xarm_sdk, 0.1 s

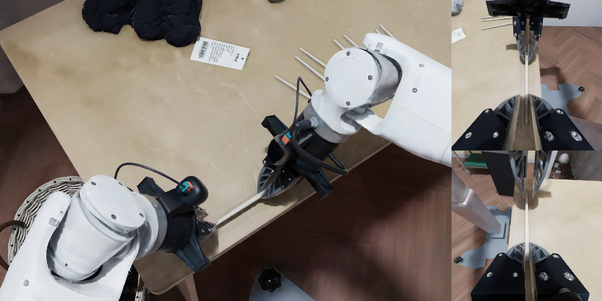R 338 -266 27, -1 58 -82, 100 2 0, 6. L 338 -150 53, 1 -57 -82, -100 -3 0, 18. Camera 91 -28 820, 38 -25 -89, -54 -84 0
right.set_servo_cartesian([337.6, -266.0, 27.3, 179.9, -35.3, 91.4])
right.set_gripper_position(55)
left.set_servo_cartesian([337.6, -149.6, 53.4, -180.0, -34.7, -88.5])
left.set_gripper_position(177)

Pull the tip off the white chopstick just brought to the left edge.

right.set_servo_cartesian([337.7, -266.1, 27.5, 179.9, -35.3, 91.4])
right.set_gripper_position(0)
left.set_servo_cartesian([336.0, -155.2, 36.9, -180.0, -34.8, -88.5])
left.set_gripper_position(170)
